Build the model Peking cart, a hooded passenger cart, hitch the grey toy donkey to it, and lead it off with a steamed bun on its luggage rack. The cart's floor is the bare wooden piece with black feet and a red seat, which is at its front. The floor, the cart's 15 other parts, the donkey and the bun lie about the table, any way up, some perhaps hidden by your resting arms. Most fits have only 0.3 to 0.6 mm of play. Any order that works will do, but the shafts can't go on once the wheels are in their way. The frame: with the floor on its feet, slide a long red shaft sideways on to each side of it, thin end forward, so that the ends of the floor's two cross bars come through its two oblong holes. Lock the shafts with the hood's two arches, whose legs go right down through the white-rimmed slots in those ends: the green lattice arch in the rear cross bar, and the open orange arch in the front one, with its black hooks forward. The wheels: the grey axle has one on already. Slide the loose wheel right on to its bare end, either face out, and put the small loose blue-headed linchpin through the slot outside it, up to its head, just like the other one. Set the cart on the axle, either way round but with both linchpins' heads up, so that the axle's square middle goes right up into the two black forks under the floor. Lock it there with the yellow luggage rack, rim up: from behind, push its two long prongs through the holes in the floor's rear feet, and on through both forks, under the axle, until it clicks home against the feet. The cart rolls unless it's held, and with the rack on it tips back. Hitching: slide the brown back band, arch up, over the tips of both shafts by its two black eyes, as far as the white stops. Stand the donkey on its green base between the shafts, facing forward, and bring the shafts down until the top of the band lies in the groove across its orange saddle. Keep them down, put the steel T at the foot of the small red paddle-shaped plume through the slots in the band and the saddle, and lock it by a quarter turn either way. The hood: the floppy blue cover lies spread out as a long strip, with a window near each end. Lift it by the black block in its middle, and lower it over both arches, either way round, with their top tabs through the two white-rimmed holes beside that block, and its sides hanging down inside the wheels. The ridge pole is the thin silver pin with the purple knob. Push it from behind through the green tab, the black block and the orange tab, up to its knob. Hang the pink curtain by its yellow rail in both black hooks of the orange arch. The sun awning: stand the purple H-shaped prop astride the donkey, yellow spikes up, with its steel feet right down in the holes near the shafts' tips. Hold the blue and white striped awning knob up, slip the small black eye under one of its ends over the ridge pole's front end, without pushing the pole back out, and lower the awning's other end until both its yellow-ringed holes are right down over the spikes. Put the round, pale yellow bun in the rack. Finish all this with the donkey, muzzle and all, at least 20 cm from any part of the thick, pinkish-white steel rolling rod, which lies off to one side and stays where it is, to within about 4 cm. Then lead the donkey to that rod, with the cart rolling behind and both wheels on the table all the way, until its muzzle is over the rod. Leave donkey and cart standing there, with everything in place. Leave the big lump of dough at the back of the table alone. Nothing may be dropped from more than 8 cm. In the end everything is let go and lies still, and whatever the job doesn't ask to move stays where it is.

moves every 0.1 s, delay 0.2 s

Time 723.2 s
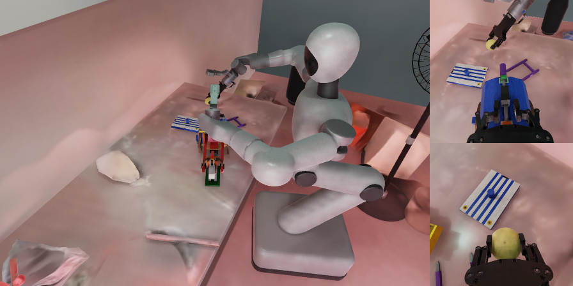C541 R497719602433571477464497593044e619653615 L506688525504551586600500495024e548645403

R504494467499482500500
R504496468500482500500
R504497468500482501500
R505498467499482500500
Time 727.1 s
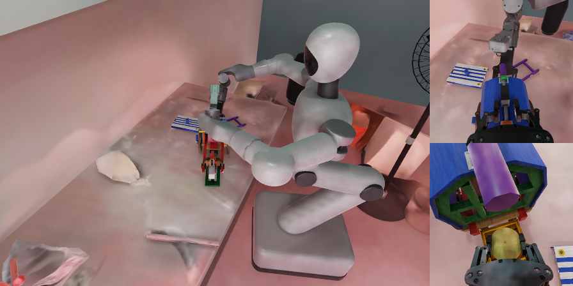C541 R506731555478570432405500530044e597662608 L506688525504551586600500495024e548645403

R501506500
R500504500
hold
hold
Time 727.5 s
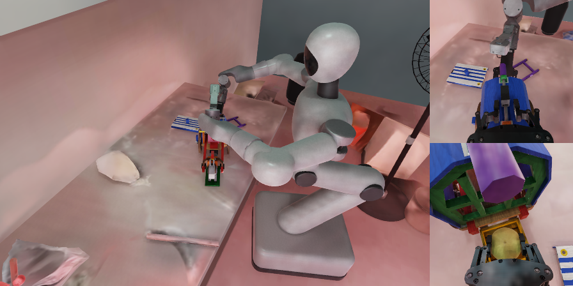C541 R506733555478570432405500530044e597663608 L506688525504551586600500495024e548645403

hold
R500500500500500501514
R500500500500500501514
R501500500500500500511
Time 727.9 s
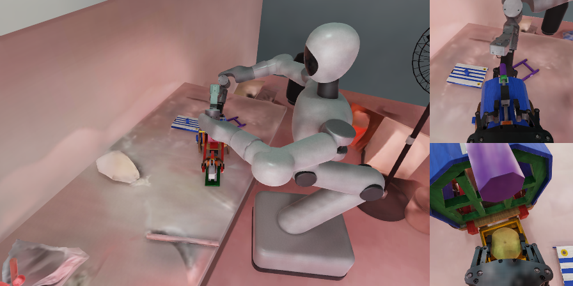C541 R506733555478570432405500530047e597663608 L506688525504551586600500495024e548645403

R500499500500500500505
R500499500500500500505
R500499500500500500505
R501497501500500500505
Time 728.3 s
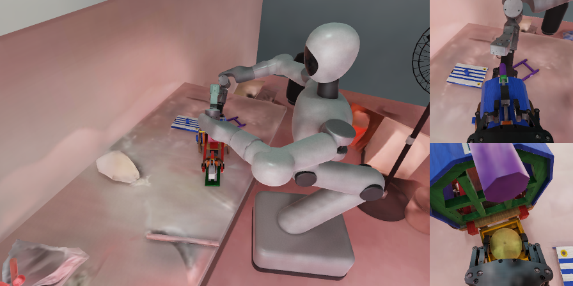C541 R506733555478570432405499530053e597663608 L506688525504551586600500495024e548645403

R501496501500500500505
R500492500500500500505
R500489499500499500505
R499485500
R499483501
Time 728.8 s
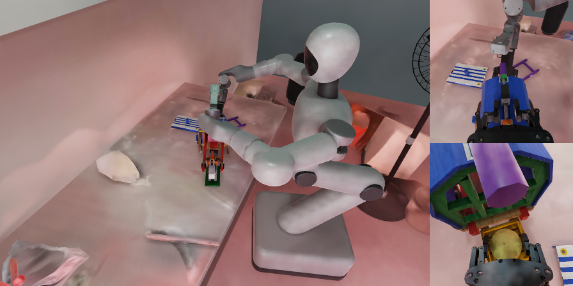C541 R506731555479570432405500530057e598662608 L506688525504551586600500495024e548645403

R499480502
R499479502
R499486501
R499494499
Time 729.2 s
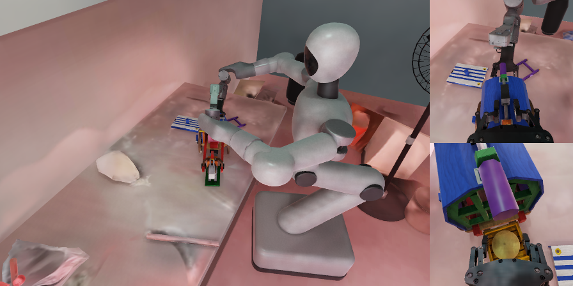C541 R507725556479570432405500530057e598660609 L506688525504551586600500495024e548645403

hold
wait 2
R509503511499505501495
R518507522498510502495
R525512530499512501492
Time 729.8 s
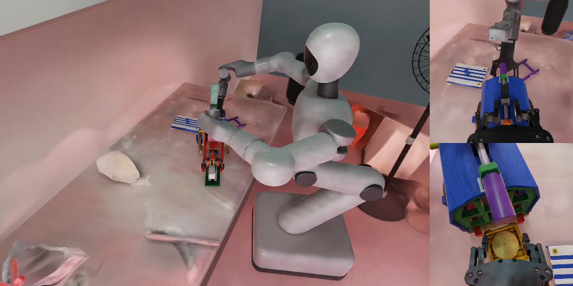C541 R507723557476569432405499532057e602659610 L506688525504551586600500495024e548645403

R517509518499507500492
R517509517499507501492
R520510522498510502492
R526514529498512501492
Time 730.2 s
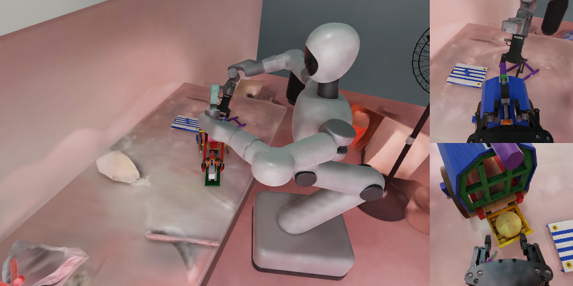C541 R514726565465567435410497544046e614657614 L506688525504551586600500495024e548645403

R518511518499507500492
R519510518499507500492
R520510522498509501492
R526514529498511501492
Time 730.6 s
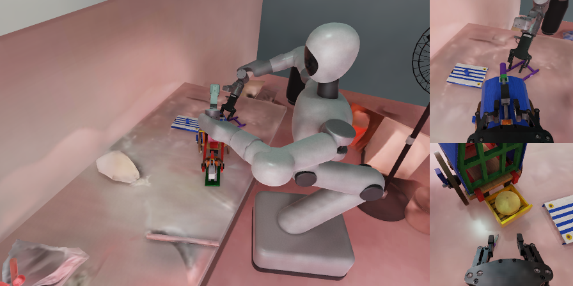C541 R521729574455564438417496556036e625654615 L506688525504551586600500495024e548645403

R518510518498507501492
R519510518498507500494
R520510522497509502500
R526514529497511501500
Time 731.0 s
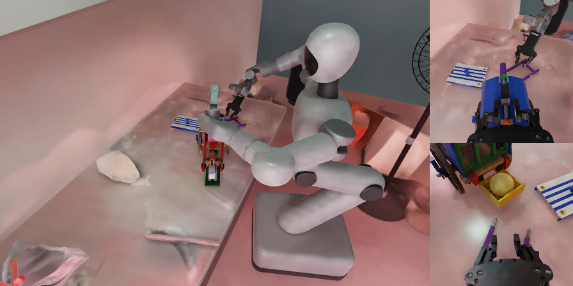C541 R528732583446561442425496566026e633650615 L506688525504551586600500495024e548645403

R519511518498507500500
R518510519498508500500
R520510523497510502500
R525514527497510502500
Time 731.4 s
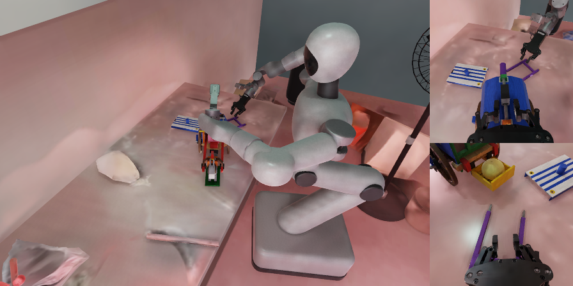C541 R535736592437557447434497575026e638647614 L506688525504551586600500495024e548645403

R518511519498507501500
R515509516498506500500
R513507515498505501500
R514508516499505500500
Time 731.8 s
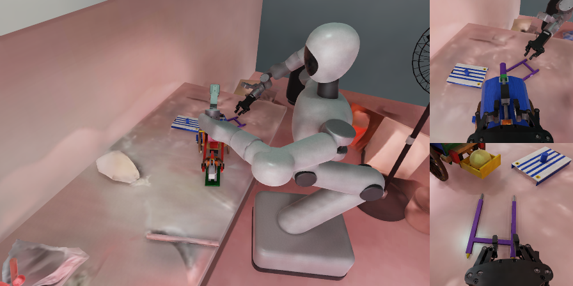C541 R542739599430553452443498582026e640645613 L506688525504551586600500495024e548645403

R512507512499505500500
R509505510499504501500
R508505508
R507504507499502500500
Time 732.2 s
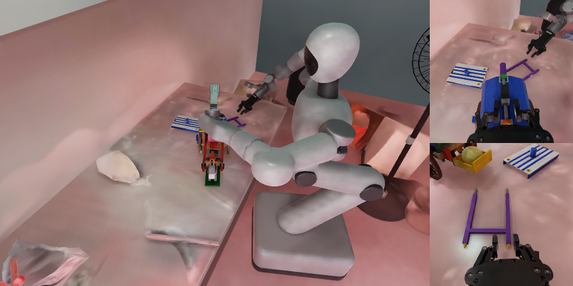C541 R546741604426551456448499586026e641644613 L506688525504551586600500495024e548645403

R506504505
R506504505499502500500
R505503505
R505503504500502500500
